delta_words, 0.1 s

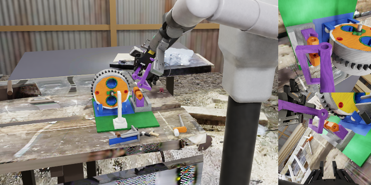R 59 466 1316, -5 31 -95, -64 72 27, 19. L -5 376 1250, -49 76 43, -87 -44 -20, 14. Camera 531, 0 36 93, 100 0 0

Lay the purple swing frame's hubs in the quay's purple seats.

R right 2 down 7 away 11 tipaway 1 ccw 1 close 1 L right 2 down 16 away 3 tipnear 1 cw 1 tipright 1 close 14
